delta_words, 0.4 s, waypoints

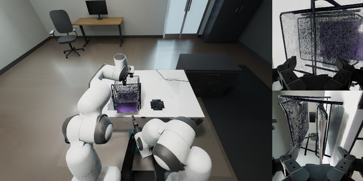R -54 916 496, -34 2 94, 5 100 -1, 85. L -117 677 754, 0 94 34, -1 34 -94, 85. Camera 1003, -2 73 68, 100 3 0

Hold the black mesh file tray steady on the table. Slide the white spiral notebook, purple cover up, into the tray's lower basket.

done
